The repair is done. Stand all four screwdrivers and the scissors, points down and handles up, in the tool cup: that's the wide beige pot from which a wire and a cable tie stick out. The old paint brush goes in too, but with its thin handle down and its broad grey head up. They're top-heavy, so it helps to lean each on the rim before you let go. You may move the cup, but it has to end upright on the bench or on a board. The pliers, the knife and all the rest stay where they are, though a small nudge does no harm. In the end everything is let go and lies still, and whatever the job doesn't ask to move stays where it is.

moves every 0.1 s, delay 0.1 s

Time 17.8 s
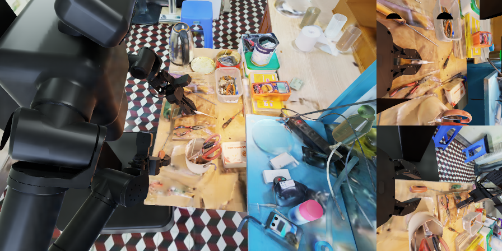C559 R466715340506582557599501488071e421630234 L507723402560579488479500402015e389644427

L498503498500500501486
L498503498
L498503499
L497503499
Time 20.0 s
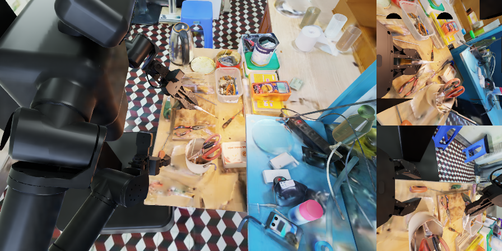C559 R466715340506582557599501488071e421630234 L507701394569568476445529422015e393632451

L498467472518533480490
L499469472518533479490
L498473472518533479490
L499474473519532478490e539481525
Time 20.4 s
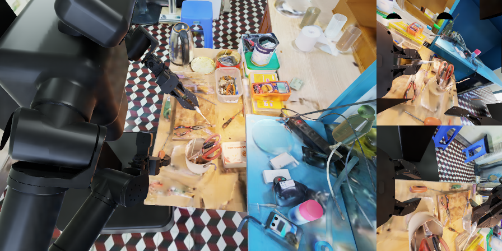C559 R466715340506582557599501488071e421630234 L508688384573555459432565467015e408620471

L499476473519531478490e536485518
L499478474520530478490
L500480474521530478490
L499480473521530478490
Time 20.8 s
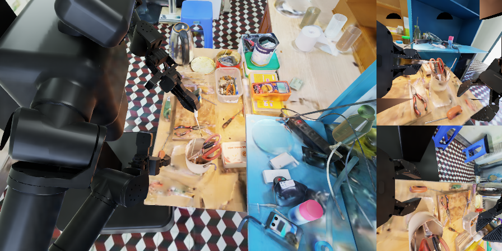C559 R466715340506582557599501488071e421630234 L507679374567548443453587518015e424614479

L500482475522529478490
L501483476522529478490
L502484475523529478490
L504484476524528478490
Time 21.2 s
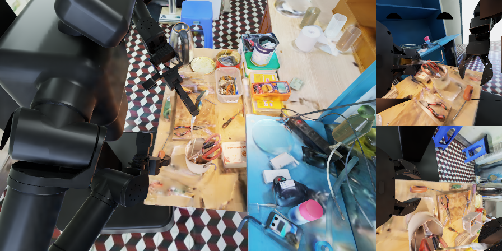C559 R466715340506582557599501488071e421630234 L506674364554550432497581558015e434616479

L504485476524528479490
L505485476524528479490
L505487476524528479490
L504489475525529480490
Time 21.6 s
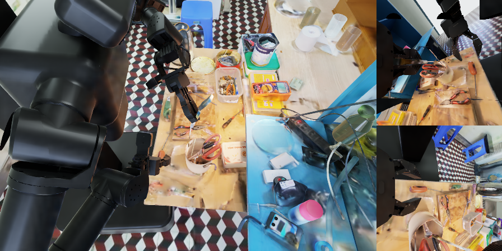C559 R466715340506582557599501488071e421630234 L505671355541562433544550574015e448630470

L504495476526529482490
L504498478526528484490
L503504484521522488490
L503507488515517492490
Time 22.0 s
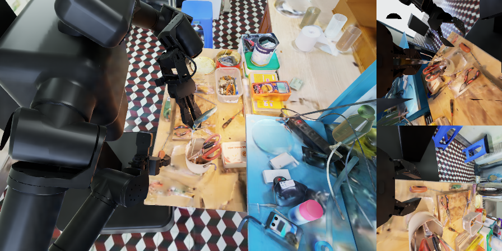C559 R466715340506582557599501488071e421630234 L506670347532577444579511561015e476637451

L502506495508508496490
L502501498502502498490
hold
hold
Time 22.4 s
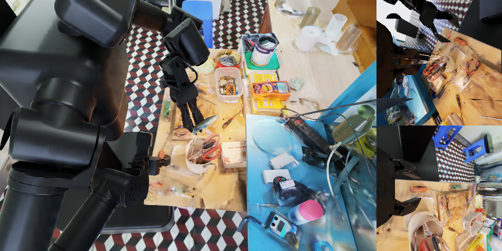C559 R466715340506582557599501488071e421630234 L506672344531580449585501553015e485635444

hold
L501506501501502500490
L502512501503504500490
L503525501505504501490
L502534498505504501490
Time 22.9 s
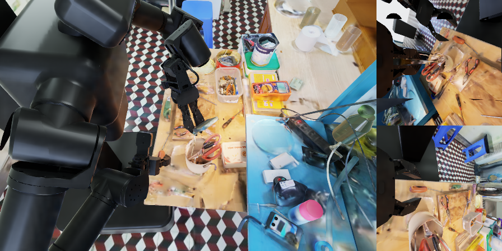C559 R466715340506582557599501488071e421630234 L507676345529582450586500550015e485636443

L499539499506503502490
L498540499506504502490
L499539498506504502490e503501493
L498536498506503503490e507498494
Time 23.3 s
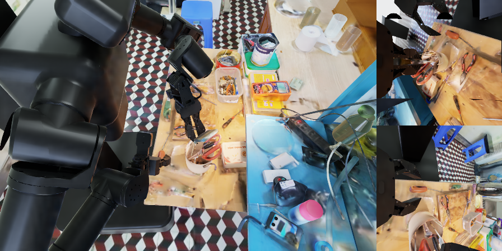C559 R466715340506582557599501488071e421630234 L508691344526586455589497546015e484640439

L501529498505502502490
L502524498505501503490
L501517498504501503490
L502511498503501502490e512492494
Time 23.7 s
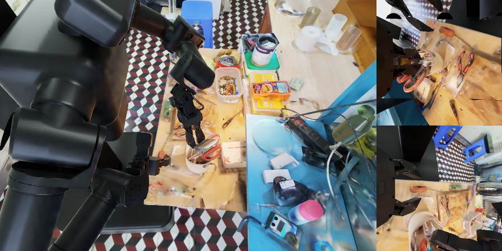C559 R466715340506582557599501488071e421630234 L508702343521590461590498543015e486639436

L501504500502500500515e511489499
L502500501501500499515
L501500502501500500513
L501499501500500500506
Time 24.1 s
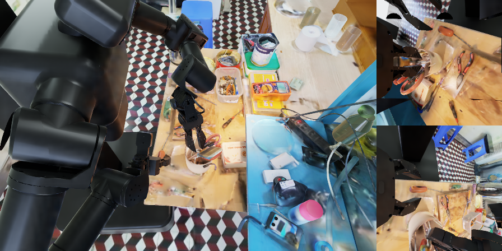C559 R466715340506582557599501488071e421630234 L508704343520591463590498543025e489637435

hold
hold
hold
hold
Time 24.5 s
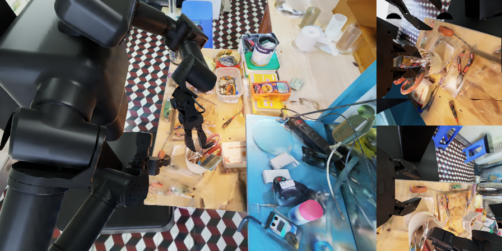C559 R466715340506582557599501488071e421630234 L508704343520591463590498543029e489637435

hold
L499494503
L498488505
L498482508498497502500
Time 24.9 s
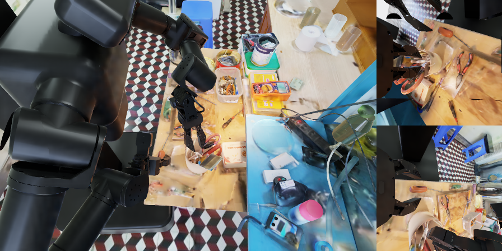C559 R466715340506582557599501488071e421630234 L507703344519591462590498543029e488637436

L498478510495495505500
L500482514487488512500e484489538
L500488516482483518500e471491548
L499494527481479522500
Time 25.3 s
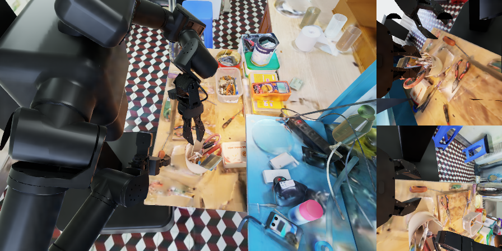C559 R466715340506582557599501488071e421630234 L506696348512587452583517552029e484633447

L494496529479477525500
L493498537481474526500
L491500540484474527500
L491501544486474527500
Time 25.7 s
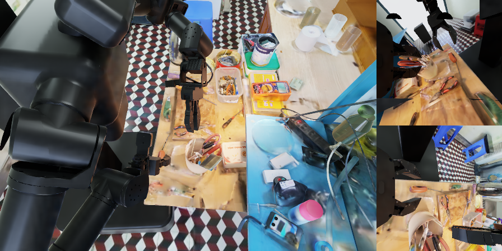C559 R466715340506582557599501488071e421630234 L503693359502572430549560563029e466626467

L490502547487472528500
L488503550489472528505
L486504551490472528505
L485505553491471527508
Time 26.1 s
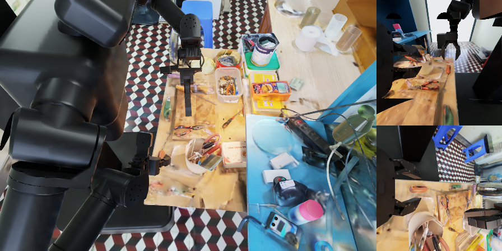C559 R466715340506582557599501488071e421630234 L498691377506557418494582556031e451612479

L483507554492470527506
L481507555494470527508
L480507556495470527506
L480508557495468526508
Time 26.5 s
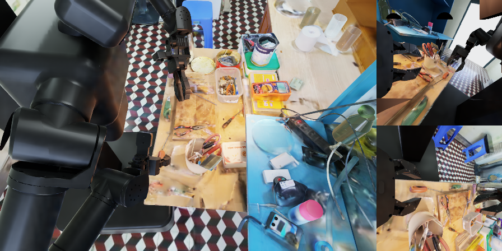C559 R466715340506582557599501488071e421630234 L493691398523551417443576531040e444595484

L478509557495468526506
L476509557495468525508e505473499
L477508557495466523506e508477498
L475511556496466522508
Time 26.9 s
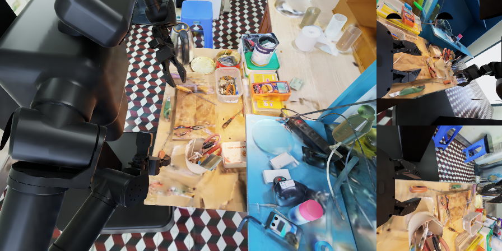C559 R466715340506582557599501488071e421630234 L488692421543554428415552488048e442583484

L475511555495465521506
L476511554495464518508
L476512553495464516506
L476514550493463515507
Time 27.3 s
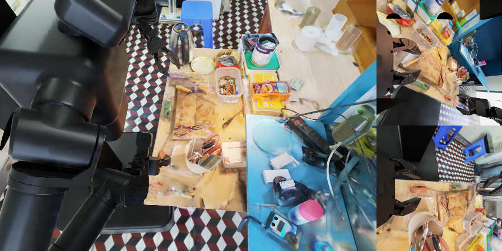C559 R466715340506582557599501488071e421630234 L481695444560563451424526440057e443581484

L477516547492462513505
L478520539491463510500
L480523534491464507500
L485523522492471505500
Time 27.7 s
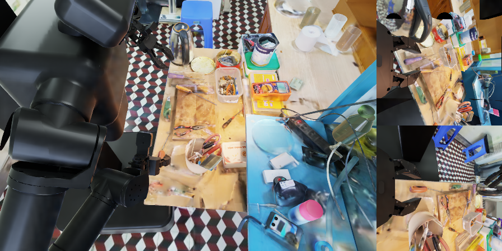C559 R466715340506582557599501488071e421630234 L475702464570569481466508406062e440587484

L489521512493479503500
L495511504496489501500
L497503498
L499500500
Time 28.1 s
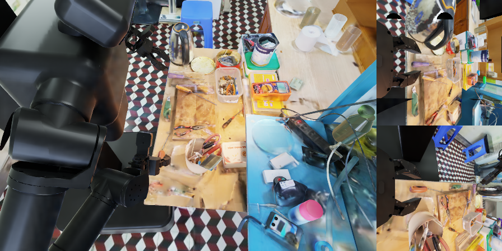C559 R466715340506582557599501488071e421630234 L472708469571571494491500400062e436594484

hold
hold
R501508501500499500495
R502516503500497500495
R505525505500497499490
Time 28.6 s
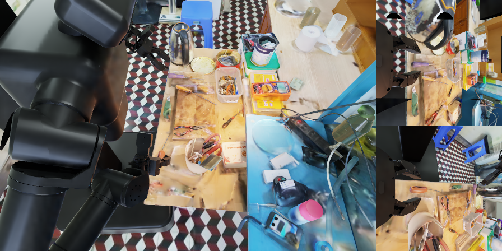C559 R465717340505582557599501489069e421631234 L472708469571571494491501400062e436594484

R507530506500497499492
R504529506500497500493
R505524506
R503516504
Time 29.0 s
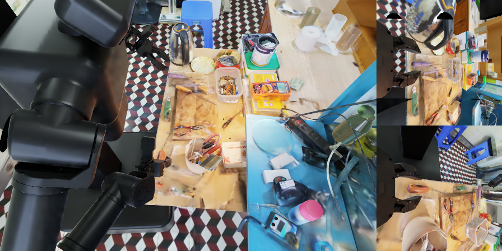C559 R467728342503582558600501493060e423636238 L472708469570571494491500400062e436594484

R502511503
R502505502500500499460
R503502501500500499460
R502500501500500500462
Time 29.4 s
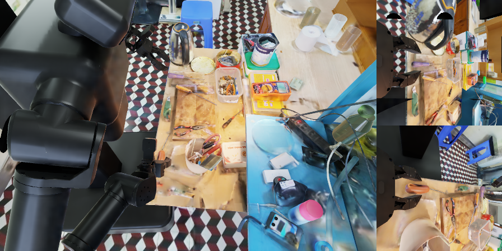C559 R467732343503582558600501494044e423638240 L472708469570571494491500400062e436594484

R502500500500500500476
R502500500500500500476
R502500500500500500476
hold
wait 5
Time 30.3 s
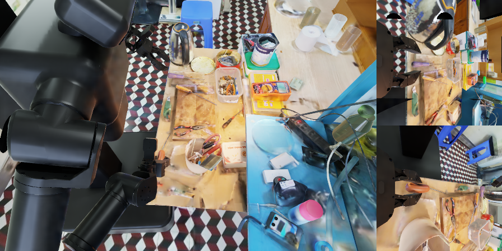C559 R467732343503582558600501494037e424638240 L472708469570571494491500400062e436594484

R501492500499499499490
R502485500499498498490
R508472501499489495490
R514465499499481492490
R526457500498472485490
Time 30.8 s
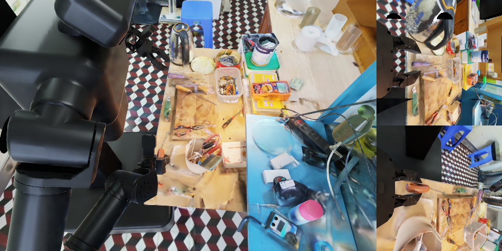C559 R469725343500583556600497504037e428637238 L472708469570571494491500400062e436594484

R530455500497465481490
R532452502497464478490
R533453500497465476490
R530454501497465475490
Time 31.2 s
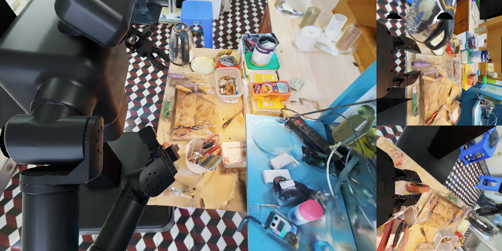C559 R479707343496586552582474551037e443632233 L472708469570571494491500400062e436594484

R531456500496466473490
R530457501496468472490
R529458501495468472490
R527461501494469472490
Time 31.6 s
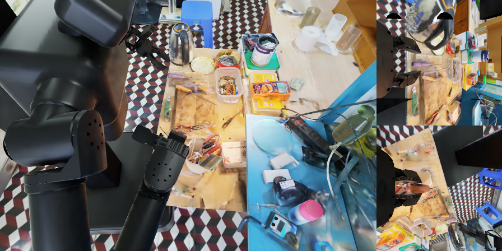C559 R489690344504589546534455583037e456626231 L472708469570571494491500400062e436594484

R528462502494469470490
R525464503493469470490
R524466502492470471490e527497511
R522470503491471470490e528498514
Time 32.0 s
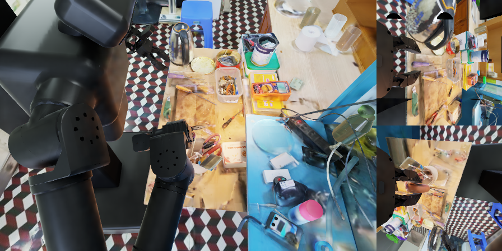C559 R499676344520588542476463590037e468623233 L472708469570571494491500400062e436594484

R521473503490472470490
R516480503489471472490
R515485503488472472490
R510493503490478478490
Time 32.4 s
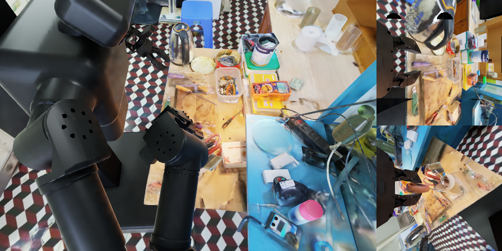C559 R507667344539583541432496573037e478621238 L472708469570571494491500400062e436594484

R504498503492483484490
R501500501496491492490
R499500501499497498490
hold
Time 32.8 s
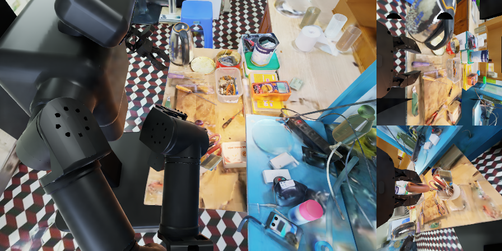C559 R509666345546578542420516558037e483621242 L472708469570571494491500400062e436594484

hold
R499508501499500500490
R499515502497500500490
R498527503496500502490
R498534504496500503490
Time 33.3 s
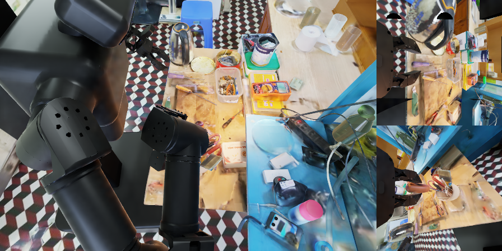C559 R509670345547579540420518558037e483623244 L472708469570571494491500400062e436594484

R497539504495500503490
R497539505495499503490
R497539506495499504490
R498538505494500503490
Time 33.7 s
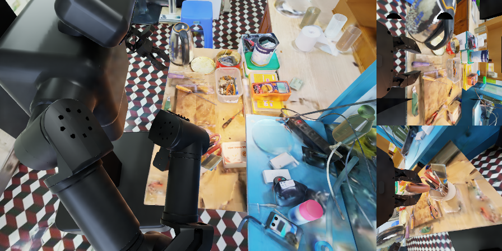C559 R510684347544583535420519556037e483629249 L472708469570571494491500400062e436594484

R498533505494500503490
R498529506494500504490
R501522506493501504490
R502517507493501504490
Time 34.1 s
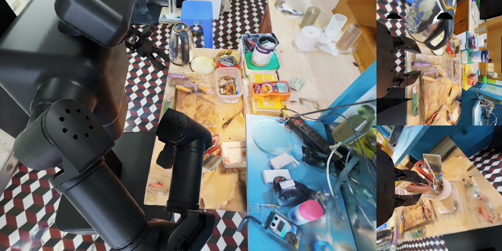C559 R509697349540588527419520555037e485634257 L472708469570571494491500400062e436594484

R503512507495500502490
R502510505496500501490
R500504501497500501514
R500500499499500500514
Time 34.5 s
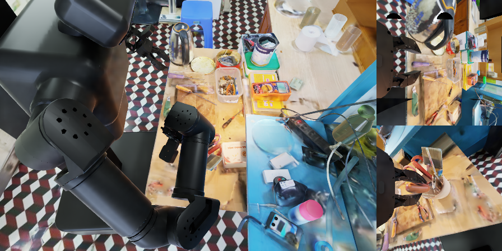C559 R510701351537590520419521554037e488635264 L472708469570571494491500400062e436594484

R500499500500500500512
R500500500500500500506
hold
hold
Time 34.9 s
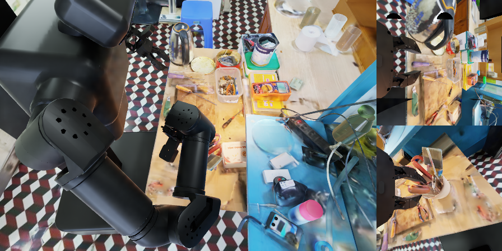C559 R510701351537591520419521554049e489635264 L472708469570571494491500400062e436594484

hold
R498494498
R496488496
R487478492501500501500
R481471487
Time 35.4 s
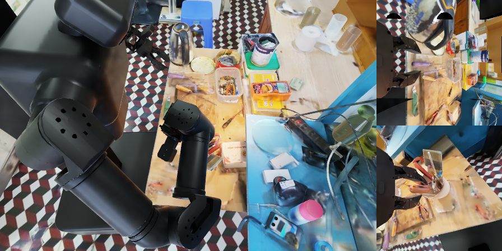C559 R508698350537591520419521554049e488634262 L472708469570571494491500400062e436594484

R472471475502499502500
R466473465504499503500e487476453
R468481450504500503518e473468438
R472486440503500503518
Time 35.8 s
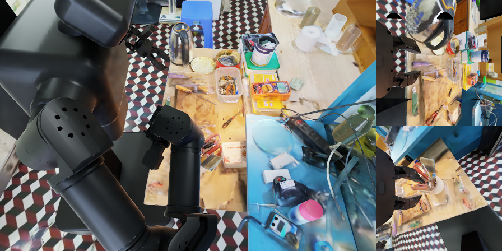C559 R497687339533591524418516555051e484627249 L472708469570571494491500400062e436594484

R479492433500501500534
R484495433497501497526
R488499444495500497526
R492500457494500496516
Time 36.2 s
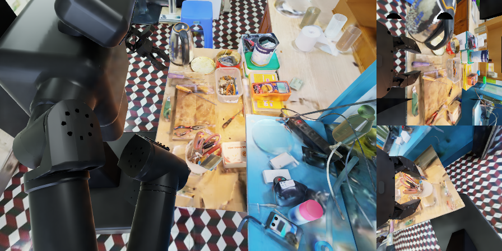C559 R489684315534591524418516554084e466609226 L472708469570571494491500400062e436594484

R495500478496501497509
R495500493
R496501500
R497501500
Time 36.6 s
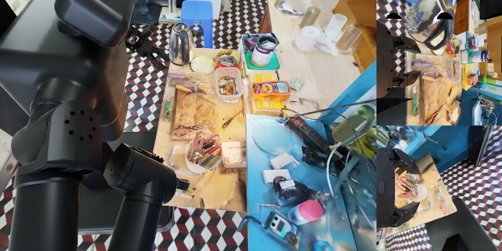C559 R488684307538590520419522554096e459601221 L472708469570571494491500400062e436594484

R497500500
R498500500
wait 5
L503507498
L506515495
L512523493499500499490
